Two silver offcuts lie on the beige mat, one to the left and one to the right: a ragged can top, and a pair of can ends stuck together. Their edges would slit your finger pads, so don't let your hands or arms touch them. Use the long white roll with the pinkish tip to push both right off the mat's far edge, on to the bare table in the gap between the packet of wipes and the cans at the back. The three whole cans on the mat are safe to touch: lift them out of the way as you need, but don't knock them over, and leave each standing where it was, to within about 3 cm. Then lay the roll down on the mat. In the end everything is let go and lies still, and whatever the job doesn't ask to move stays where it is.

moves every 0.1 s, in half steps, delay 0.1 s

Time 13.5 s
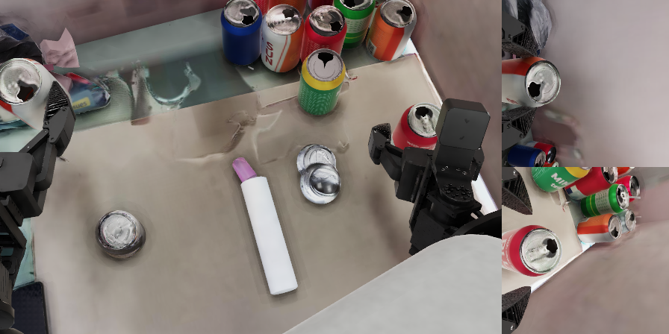C570 R561701339516563576598499480092e579653210 L434656334500525597600500500062e451656191

R497442461492510503500e506500501
R496440465492508501500
R494446467492508503500
R498464486498506502500e503502508
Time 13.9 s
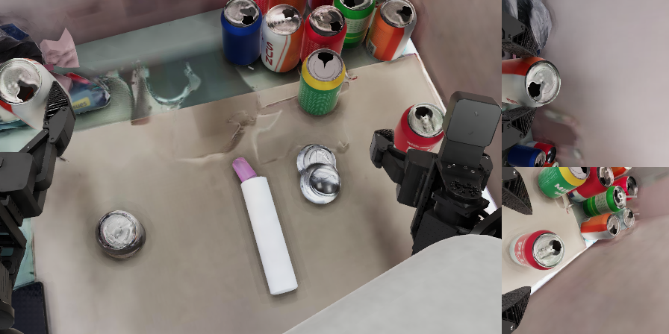C570 R560691331519569570597499475092e578653210 L434656334500525597600500500062e451656191

R502484500e509500507
hold
hold
hold
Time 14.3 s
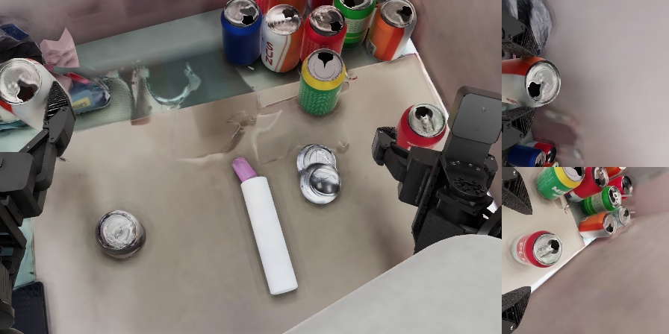C570 R560688330520569569596500473092e578654211 L434656334500525597600500500062e451656191

R473512488494494503500e499502506
R403546457479478507500e498504512
R328576411464458511500e495504520
R290584363456442512500e495504520
R302572337456438510500e497504520
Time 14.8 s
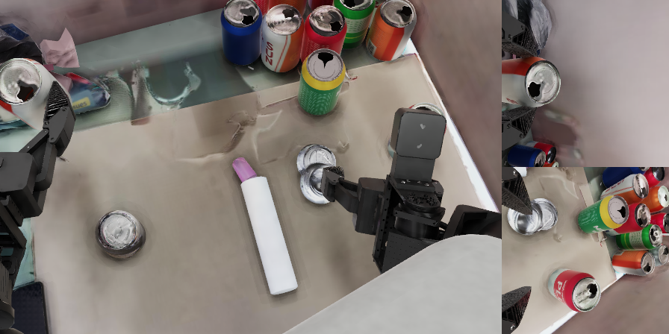C570 R535699316502582557600503493092e577654213 L434656334500525597600500500062e451656191

R349552345465444505500e498504518
R413530396478462501500e498502512
R467512457492484499500e499502508
R495502495
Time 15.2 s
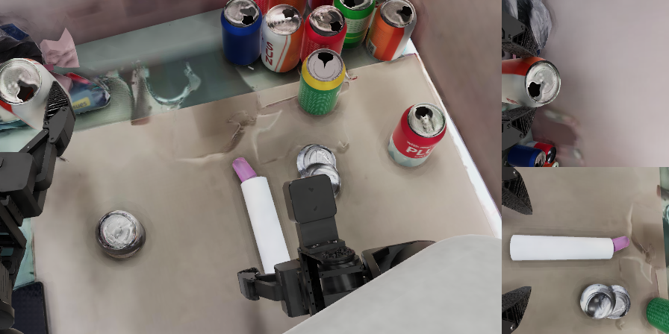C570 R509708290483592535597508524092e577655216 L434656334500525597600500500062e451656191

hold
hold
hold
R496514499494500499500e498502514
R491546493480498497500e496506544
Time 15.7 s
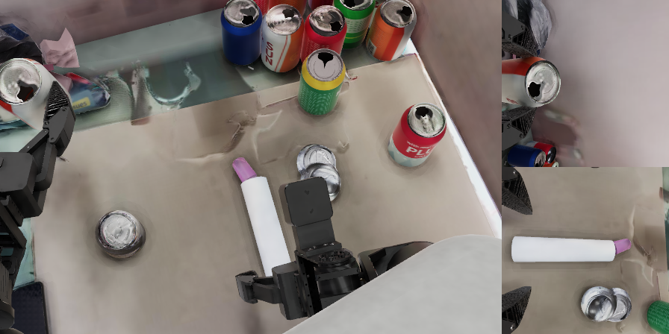C570 R509709289483592535597508525092e577655217 L434656334500525597600500500062e451656191

R493568489471498492500e497508568
R503556496477500491500e498506560
R504526503491500495500e498502530
R502506502
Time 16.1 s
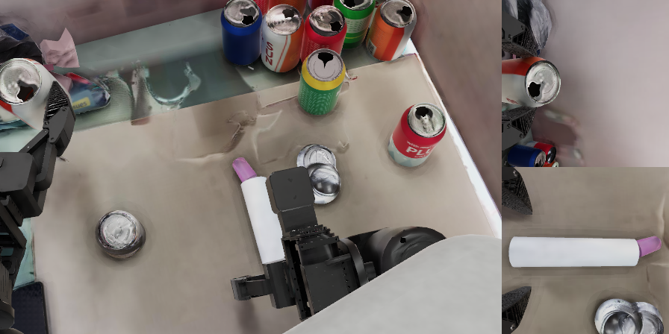C570 R508719287487597520597508524092e576656226 L434656334500525597600500500062e451656191

hold
hold
hold
R500502500498500500460
R500500500498500500460
